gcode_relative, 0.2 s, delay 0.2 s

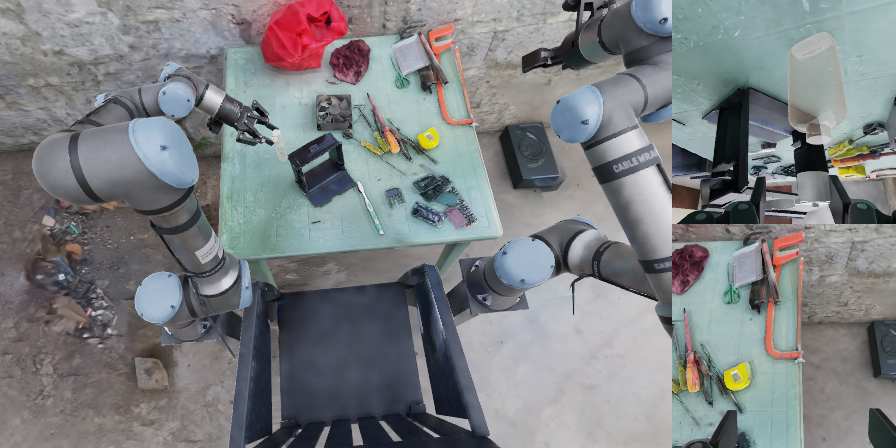R 381 -483 425, 50 3 -87, 1 -100 -3, 88. L 471 165 138, -26 -76 -59, 95 -32 0, 46. Camera -224 21 1094, 38 -2 -92, -9 -100 -2

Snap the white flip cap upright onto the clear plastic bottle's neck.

T2 G91 G1 X0.4 Y0.1 Z-0.4 A0.0 B0.0 C0.0 S5.5
